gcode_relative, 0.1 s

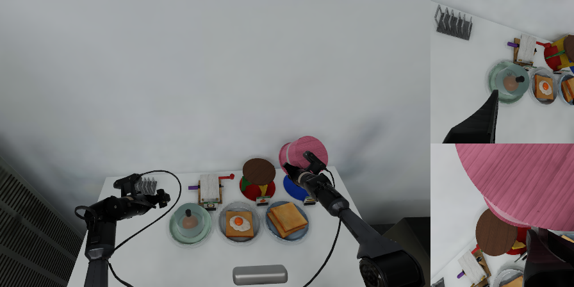R 433 -254 230, 72 -1 -69, -49 -72 -50, 10. L 303 259 295, 56 -28 -78, 4 -93 37, 96. Camera -101 59 959, 70 -2 -71, -5 -100 -2

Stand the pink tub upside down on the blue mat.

T1 G91 G1 X4.5 Y-6.8 Z-10.1 A-1.8 B2.1 C-0.6 S0.0
T2 G91 G1 X-5.7 Y12.7 Z-3.1 A2.7 B-1.4 C0.3 S95.9
